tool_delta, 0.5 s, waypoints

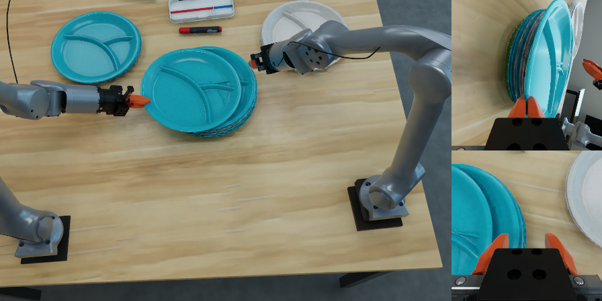R 71 871 643, -31 81 50, 92 12 38, 42. L -223 892 536, 75 59 30, 54 -81 22, 2. Camera 999, -2 91 41, 100 2 0

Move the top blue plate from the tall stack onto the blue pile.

R500500500501500500501 L509506474500501500498
